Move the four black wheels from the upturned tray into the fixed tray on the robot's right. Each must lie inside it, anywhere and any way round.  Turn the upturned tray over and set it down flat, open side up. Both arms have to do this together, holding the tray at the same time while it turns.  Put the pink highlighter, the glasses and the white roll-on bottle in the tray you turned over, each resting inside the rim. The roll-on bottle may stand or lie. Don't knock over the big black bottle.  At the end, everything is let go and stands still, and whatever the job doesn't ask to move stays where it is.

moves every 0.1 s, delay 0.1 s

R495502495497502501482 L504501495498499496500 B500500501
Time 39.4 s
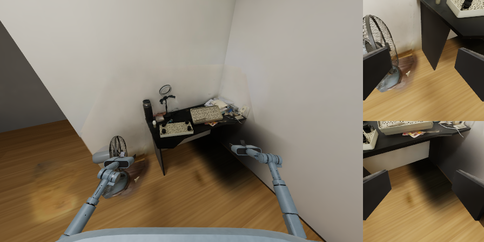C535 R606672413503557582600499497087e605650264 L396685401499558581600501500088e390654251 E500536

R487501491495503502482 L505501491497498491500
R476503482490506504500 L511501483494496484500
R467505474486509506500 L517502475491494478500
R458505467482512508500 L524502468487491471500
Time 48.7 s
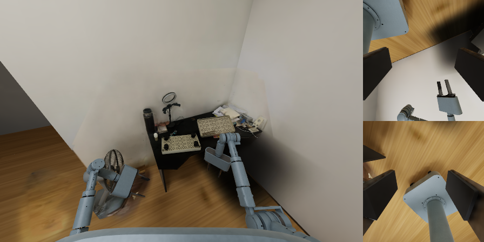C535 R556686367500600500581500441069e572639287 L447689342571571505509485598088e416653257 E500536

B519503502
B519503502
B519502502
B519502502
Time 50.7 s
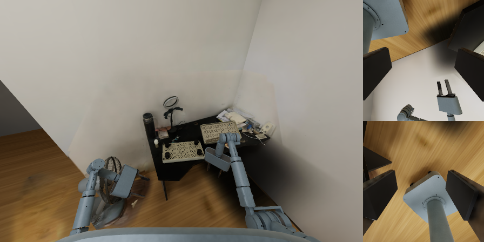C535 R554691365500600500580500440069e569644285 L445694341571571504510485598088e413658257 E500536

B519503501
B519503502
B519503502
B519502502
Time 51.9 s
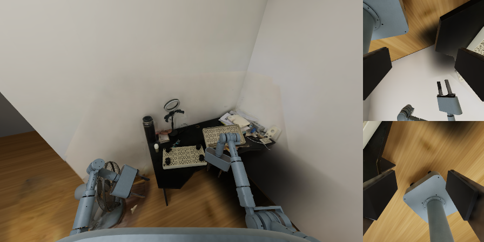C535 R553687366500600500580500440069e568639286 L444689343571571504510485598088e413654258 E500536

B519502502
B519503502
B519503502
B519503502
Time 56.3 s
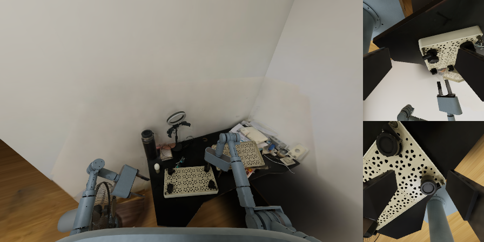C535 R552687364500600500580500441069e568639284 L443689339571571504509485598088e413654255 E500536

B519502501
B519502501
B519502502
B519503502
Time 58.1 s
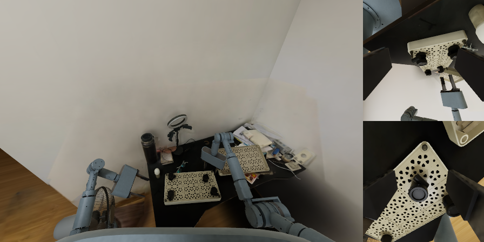C535 R550694371500600499580499440069e570636289 L444690339571571504509485598088e414654255 E500536

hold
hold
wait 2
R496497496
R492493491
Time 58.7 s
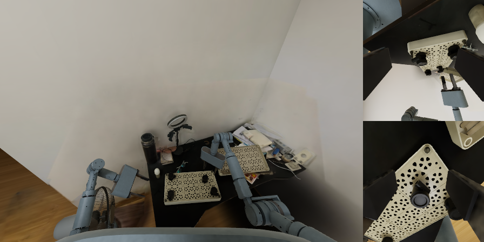C535 R550694372500600500580500440069e570636289 L444690339571571504509485598088e414654255 E500536

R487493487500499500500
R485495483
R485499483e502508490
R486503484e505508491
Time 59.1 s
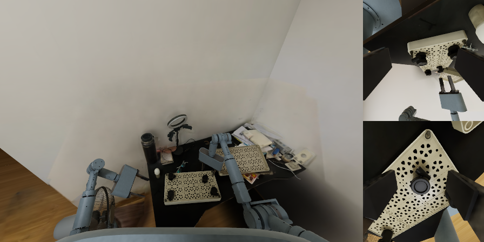C535 R542692365500600500581500441069e568638286 L444690339571571504509485598088e414654255 E500536

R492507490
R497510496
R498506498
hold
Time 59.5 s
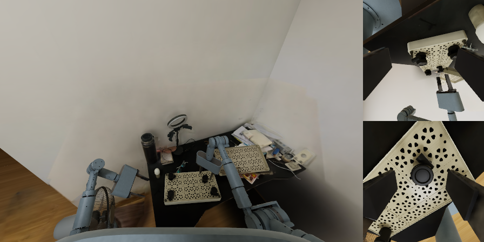C535 R541694362500600499581499441069e569639284 L444690339571571504509485598088e414654255 E500536

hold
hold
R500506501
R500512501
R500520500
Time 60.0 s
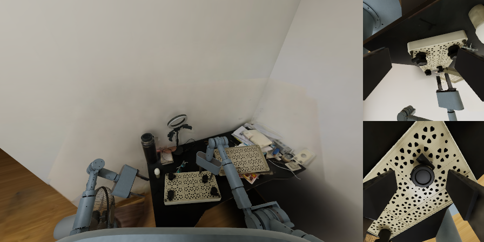C535 R541697362500600500581500441069e569640283 L444690339571571504509485598088e414654255 E500536

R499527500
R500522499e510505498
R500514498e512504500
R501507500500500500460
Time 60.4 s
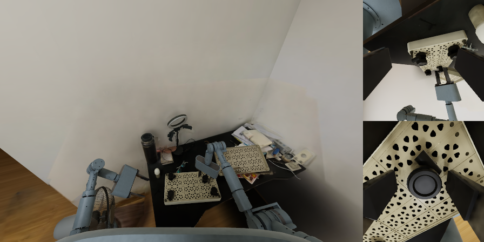C535 R540706362500600499581499441069e571641282 L444690339571571504509485598088e414654255 E500536

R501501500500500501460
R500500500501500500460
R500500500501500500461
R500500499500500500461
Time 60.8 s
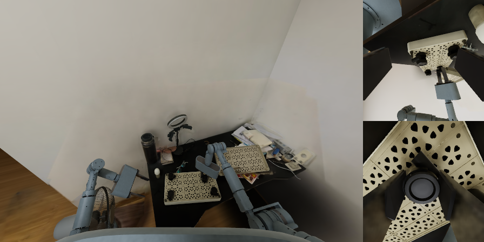C535 R540707362500600500581500441040e572642282 L444690339571571504509485598088e414654255 E500536

R501500500500500500461
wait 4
R500493500
R500485500
R508477502501498500490
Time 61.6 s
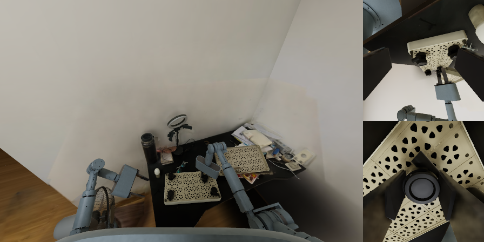C535 R540704362500600500581500441040e573642282 L444690339571571504509485598088e414654255 E500536

R516472503502495500490
R530474506505492499490
R542476507507490498490
R555483508508489498490e545510494
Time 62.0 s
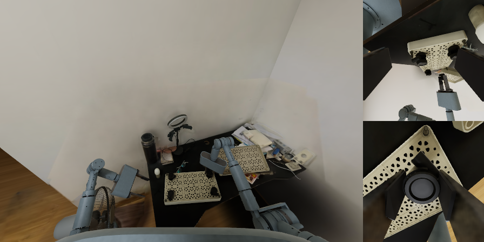C535 R552692364501600507587503451040e582643282 L444690339571571504509485598088e414654255 E500536

R563490509508487498490e552511490
R569493508508487496490
R566493508508488497490
R567493508507488497490
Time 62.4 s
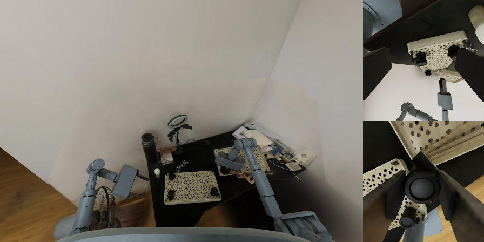C535 R579688368501598519596505471040e602647277 L444690339571571504509485598088e414654255 E500536

R568492508508489496490
R568492508508489495490
R567493507507488495490
R567493507507488494490
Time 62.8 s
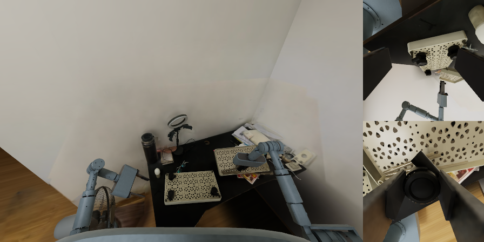C535 R607684372502595531600501490040e623646270 L444690339571571504509485598088e414654255 E500536

R567492507508488493490
R558493506507489494490
R549495504506491495490
R535496503504494497490
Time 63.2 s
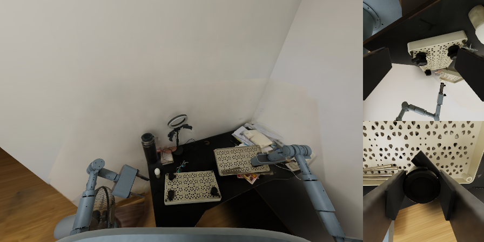C535 R630681375504591541600493506040e637643263 L444690339571571504509485598088e414654255 E500536

R523498501502496497490
R511499501501498498490
R503500499
hold
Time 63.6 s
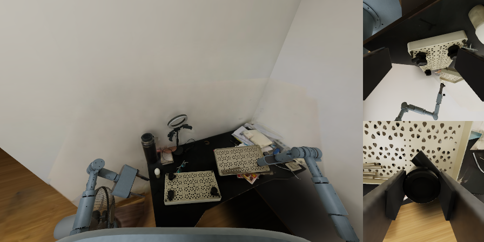C535 R638681375505590544599490511040e642641259 L444690339571571504509485598088e414654255 E500536

hold
R503504503
R507507505
R514513508501500500490
R519519512
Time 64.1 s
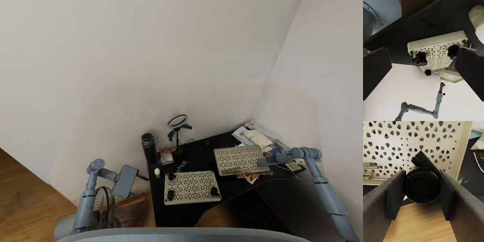C535 R641684378504589545599489511040e643641260 L444690339571571504509485598088e414654255 E500536

R518524513
R514526514
R507523512
R502519509
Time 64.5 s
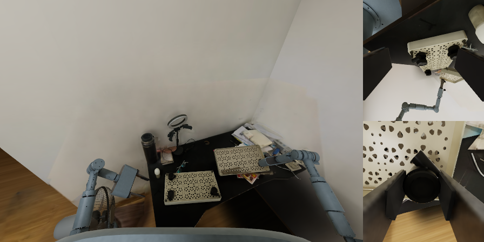C535 R648693383505589545599489511040e642641261 L444690339571571504509485598088e414654255 E500536

R500511506
R500506503
R500503501
hold
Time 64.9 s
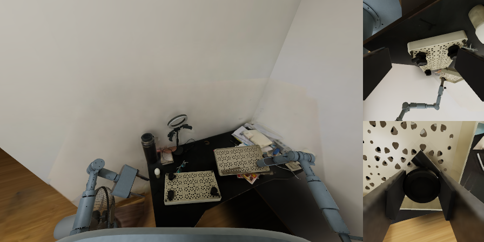C535 R648697385505589545599489511040e641641263 L444690339571571504509485598088e414654255 E500536

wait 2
R500500500500499501514
R500499500500499501513
R500500500500500500510
hold
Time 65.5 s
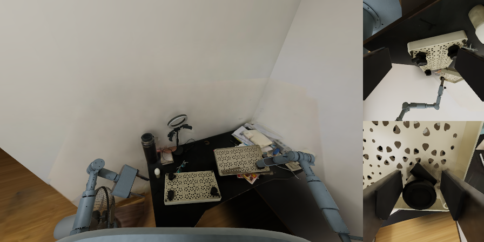C535 R648697385504589545599490512053e641641263 L444690339571571504509485598088e414654255 E500536

hold
hold
R500493497
R499488494
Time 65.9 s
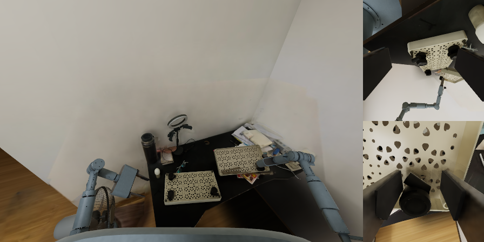C535 R647696385503589545599490512053e641641263 L444690339571571504509485598088e414654255 E500536

R493480488
R488473483498499499500
R476472479496497499517
R464474477494496499517
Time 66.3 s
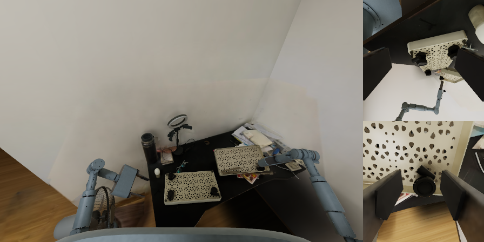C535 R642686377504591542599490514065e642641262 L444690339571571504509485598088e414654255 E500536

R452483477493494498500
R444490478492493498500
R440495478492494499500
R439498478492494499500
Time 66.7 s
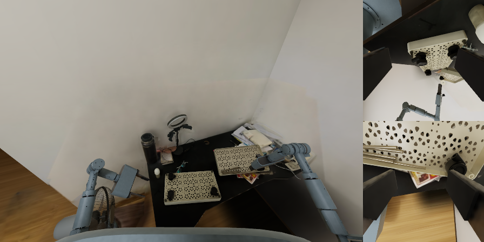C535 R619681367503595530597490523070e636642266 L444690339571571504509485598088e414654255 E500536

R438501478492493499500
R438502478492493499500
R437503477492493500500
R438503478492494500500
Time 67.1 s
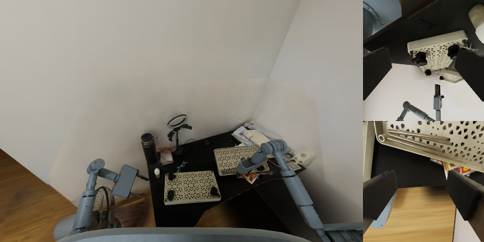C535 R592682356502598518594492534070e624645273 L444690339571571504509485598088e414654255 E500536

R438504477492493500500
R437504478491492501500
R444510479492494501500
R448515481494495500500
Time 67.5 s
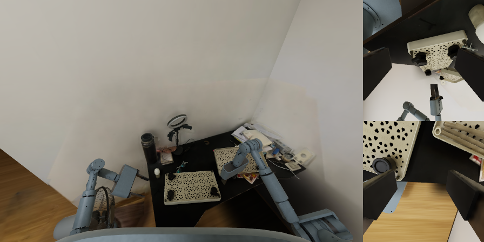C535 R570684348500600506590497543070e611646277 L444690339571571504509485598088e414654255 E500536

R458519484495496500500
R468519488497498501500
R480516492
R491513495
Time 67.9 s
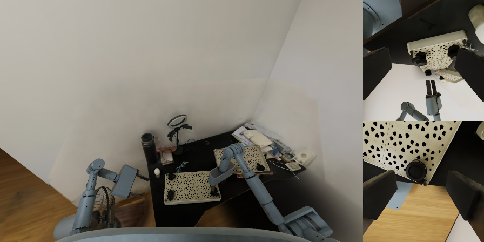C535 R554692342500600500588500547070e601648277 L444690339571571504509485598088e414654255 E500536

R495506497
R499502499
hold
hold
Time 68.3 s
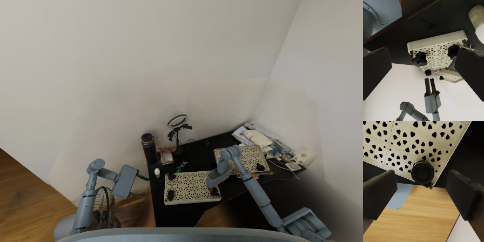C535 R552694341500600500588500547070e599649275 L444690339571571504509485598088e414654255 E500536

hold
R500506501
R500512502
R501521501500500499500
R501528501
R500522499
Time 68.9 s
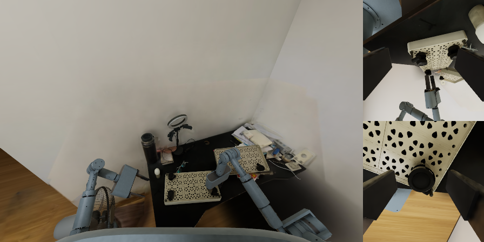C535 R552701342500600500588500547070e599649274 L444690339571571504509485598088e414654255 E500536

R501515498
R500507499500500500460
R500501499500500500460
R500500500500500500460
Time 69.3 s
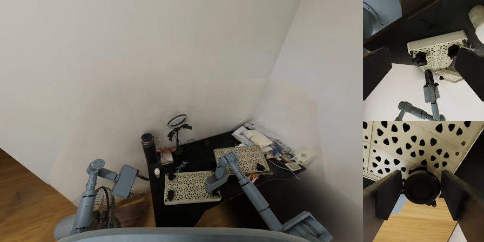C535 R552707342500600500588500547046e600650272 L444690339571571504509485598088e414654255 E500536

R500500500500500500461
R500500500500500500461
R500500500500500500461
hold
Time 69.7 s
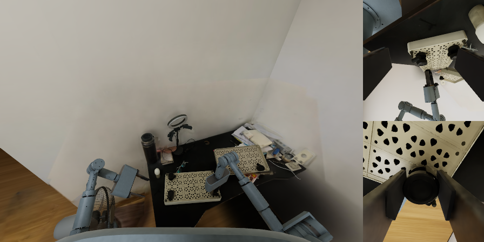C535 R551707342500600500588500547040e600650272 L444690339571571504509485598088e414654255 E500536

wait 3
R500493500
R501485500
R507477504502501500490
R514472509503502499490
R527472515506504499490
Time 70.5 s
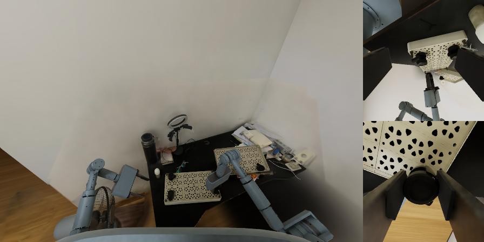C535 R554698343501600502589498546040e602649274 L444690339571571504509485598088e414654255 E500536

R538473520508506500490
R550479524509508500490
R556485527511508500490
R560488527510508500490
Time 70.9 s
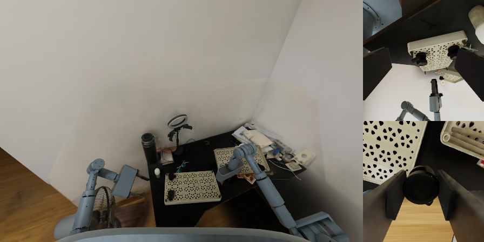C535 R574688353502599517593492536040e613648273 L444690339571571504509485598088e414654255 E500536

R560489527510508500490
R560490528510508500490
R560492527510508501490
R558496527510508501490
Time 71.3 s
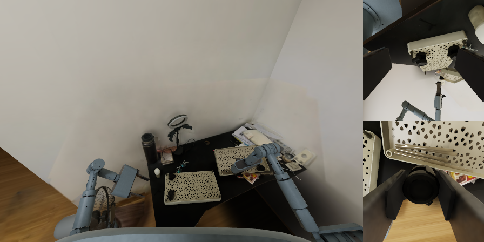C535 R596684364503595530596489524039e625646269 L444690339571571504509485598088e414654255 E500536

R556501525510508501490
R545511523508506502490
R535520522506504501490
R522526519503503501490
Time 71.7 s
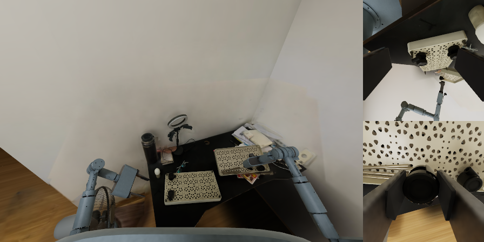C535 R620687378505589544599488512039e634645263 L444690339571571504509485598088e414654255 E500536

R511529516501502501490
R505524512
R501519508
R500512505
